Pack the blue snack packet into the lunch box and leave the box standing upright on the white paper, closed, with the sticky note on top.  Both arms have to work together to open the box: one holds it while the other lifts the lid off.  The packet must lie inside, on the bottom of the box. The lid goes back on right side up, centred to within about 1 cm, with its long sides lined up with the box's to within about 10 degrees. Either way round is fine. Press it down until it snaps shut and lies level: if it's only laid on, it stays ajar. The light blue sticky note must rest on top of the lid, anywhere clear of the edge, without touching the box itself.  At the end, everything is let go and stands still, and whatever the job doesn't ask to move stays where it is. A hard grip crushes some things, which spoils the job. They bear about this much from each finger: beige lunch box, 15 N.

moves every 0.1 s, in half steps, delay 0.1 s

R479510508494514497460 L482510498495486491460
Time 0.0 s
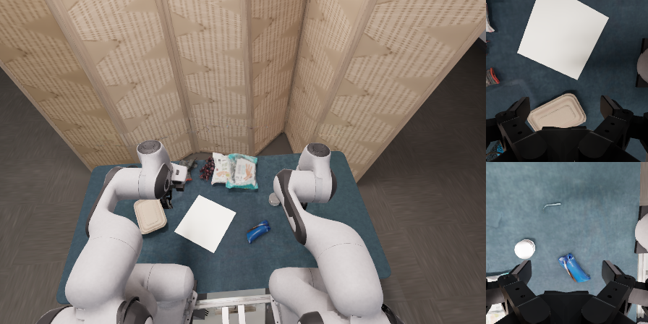C556 R557734362499600497496497400085e554648246 L428735366499600498499498400085e430648249

R460518519488528495460 L462520495489474483460
R441528527483538492460 L446530493484460474460
R429534534479544492460 L440536493481454470460
R426538538477546492460 L442538493479452470467
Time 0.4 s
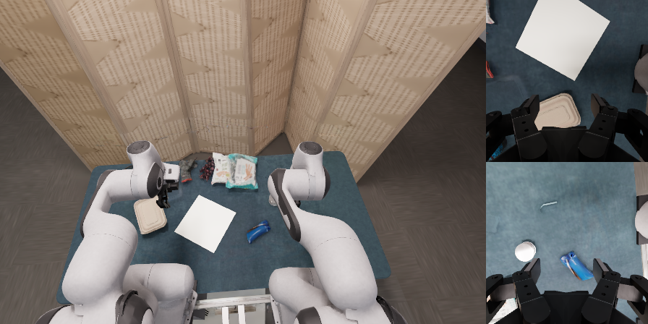C556 R552736364502600494483494402060e553646250 L423738365506600496510495401059e430647251

R428538538475548492460 L446536495479452470476
R430536538474548494460 L448534495477452470485
R430534538474550494462 L448532497477452470494
R430534538472550494471 L446532497477452468500
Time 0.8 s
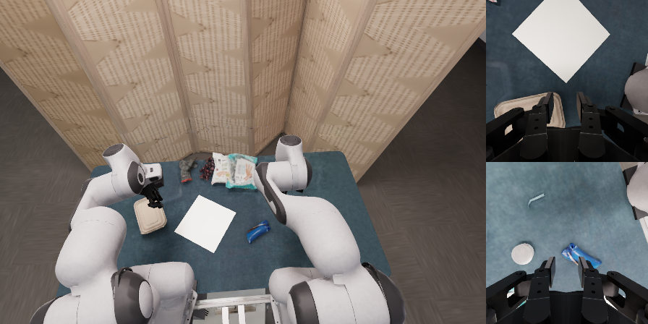C556 R541741368504599485461488409025e551642264 L413743363522597491532484407030e429644259

R429534536472550494479 L444532499477452468500
R429534536472550494488 L444534499477452468500
R426534538472550494500 L444534499477454470500
R426534538474550494500 L444534501477454470500
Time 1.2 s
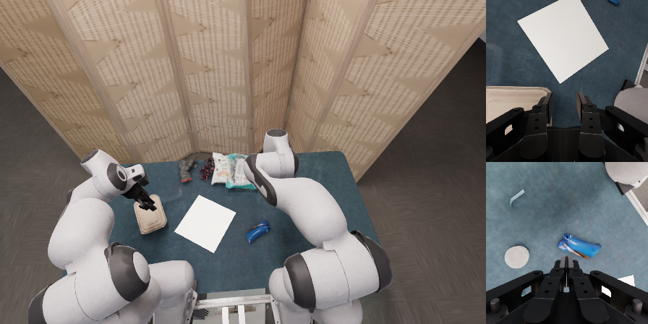C556 R532746373504597474439482423001e549640279 L404748362539591490549470418030e426641269

R426534538474550494500 L444532501477454470500
R427534536474548494500 L442532503477452468500
R427534536472548494499 L440532503477452468500
R425532535472550494499 L440534503477454468500
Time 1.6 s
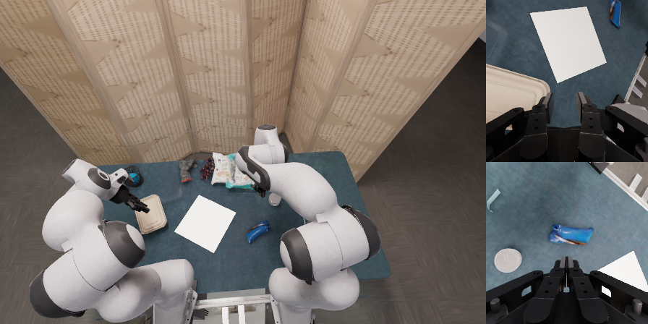C556 R522750377500594465422478441001e549641293 L395753361555584493561455434030e421640280

R423532535472550494499 L438534502477454468500
R421534535472550494499 L437534504477454468500
R419534535472548494499 L437536504477454468500
R419534535473548492499 L435536504477454468500
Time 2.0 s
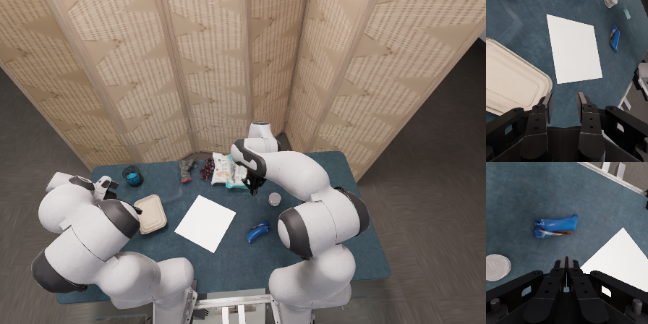C556 R512755382494590456409477465001e549644307 L386758360568574501566440454030e416642293

R419534533473548492499 L435536504477454468500
R417532533475548492499 L433536504477456468500
R419532533475548492499 L433536504479456468500
R419532533475546492499 L433538506479456468500
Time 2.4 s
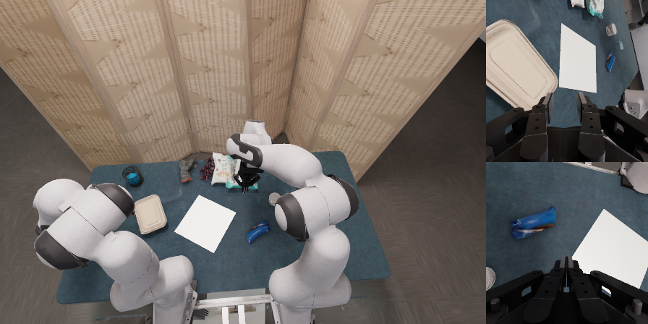C556 R502759387486586450403479490001e548649319 L377762359577563511564427475030e408646305

R421532533472546494499 L433540506479454468500
R421532533472548494499 L433544506479454468500
R423532535473548492499 L435548504479454468500
R425534535475548492499 L439558507479456468500
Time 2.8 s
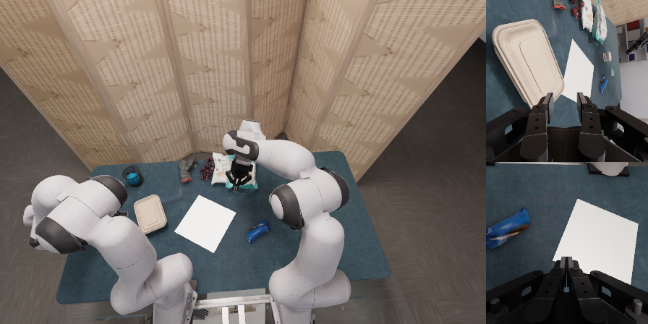C556 R491764391477581446403483516001e546655328 L368768359581553525556417497030e399653315

R422534537475548492499e438550547 L443570509479456466500
R429532534477542492499e409544528 L467580515482466472500
R439528531481536492499 L488582517488478479500
R446522523485528493499 L504574520491488485500
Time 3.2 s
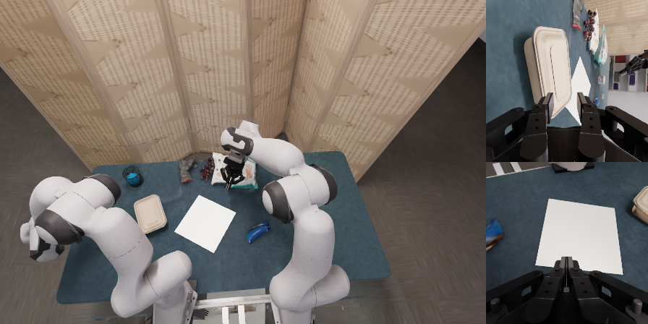C556 R481768396467576444409489540001e540660333 L361777359581546538544411514030e390661322

R456518518487520493499 L510560523495492490500
R471514513490514495499 L506540521497494494500
R477516514490514495499 L503532516498496496500
R477516514490514495499 L501528514
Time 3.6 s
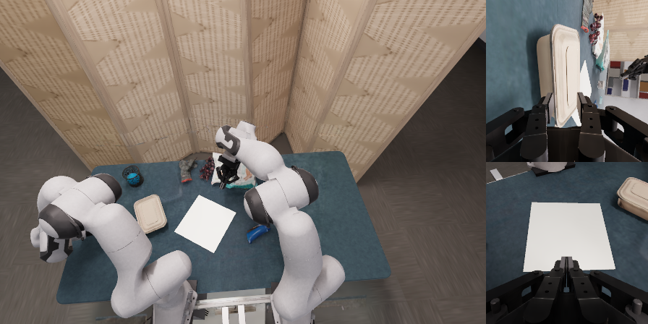C556 R475770398463574445413493550001e527664332 L363786360582542539538409518030e386667327

R477516514490514495499 L501528512
R477516514492512495499 L501530512
R477516512492510495499 L503530510
R479516510492510495499 L503530510
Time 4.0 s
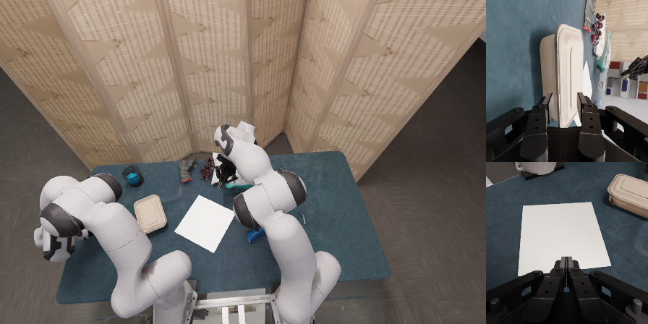C556 R473771399459573445417496556001e520666331 L364788361582542539537409519030e386669328

R479516510492510495499 L503530510
R483516511494508495499 L501526510
R487516509496504496499 L499520508
R491512505 L497516508
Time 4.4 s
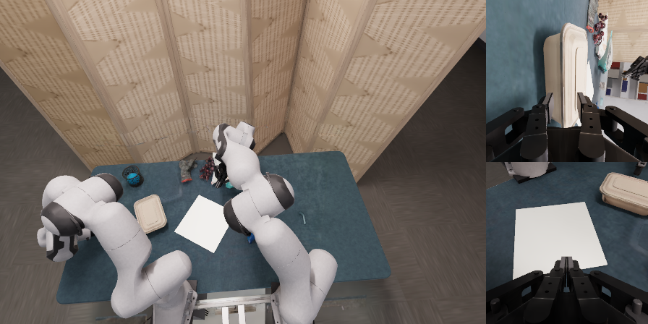C556 R470772400457572446420498560001e512671330 L365791362582542539537409519030e385670329

R496508504 L495512506
R498504502 L495512506
R498504502 L495512506
R498504502 L495510506
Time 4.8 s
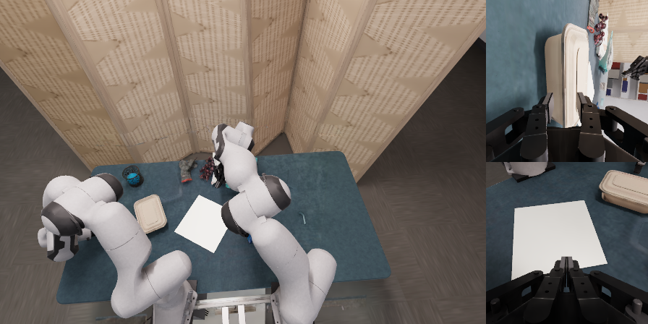C556 R470772401458572445420499560001e510673330 L365792362582542540537409519030e385670330

R496506500 L498508504
R498504500 L498504502
hold
hold
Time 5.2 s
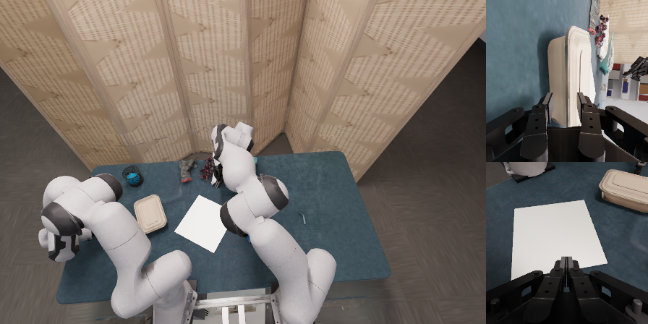C556 R469773401458572445420500560001e509674330 L365793363581542540537409519030e384671330

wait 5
L512502505
L521504510
L525506512
L529506513
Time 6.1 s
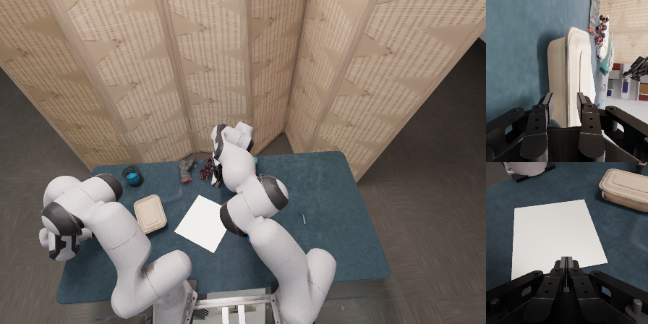C556 R470773401458572445420500560001e509674330 L365793364582542540537409518030e384671330

L529506511
L529504509
L526502506
L526502504
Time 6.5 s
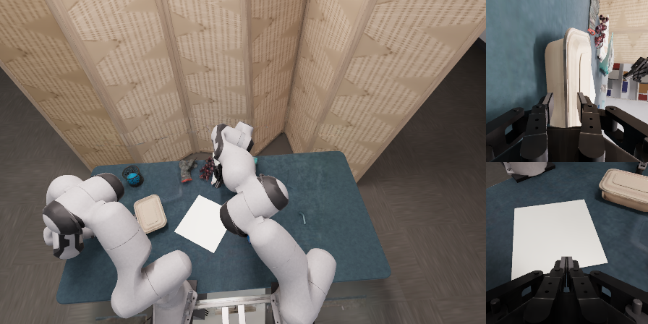C556 R470773401458572445420500560001e509674330 L368794366582541540537409518030e385672331

L526502506
L524500504
L520498502
L516496499
